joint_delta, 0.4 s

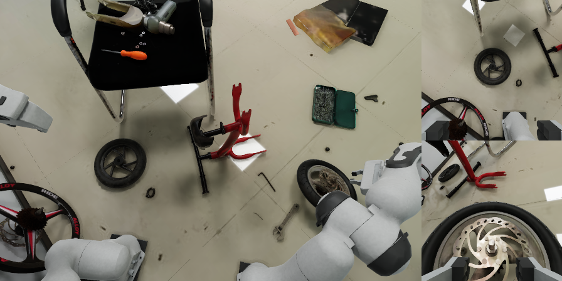R joints -20 41 -31 -88 47 82 -72, 489 -635 195, 1 72 -69, 80 -42 -43, 41. L joints 6 -31 14 -108 7 78 65, 321 475 616, 0 0 -100, 0 -100 0, 78. Camera 150 -68 1166, 37 7 -92, 19 -98 0

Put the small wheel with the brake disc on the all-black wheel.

R535489503432514553478498
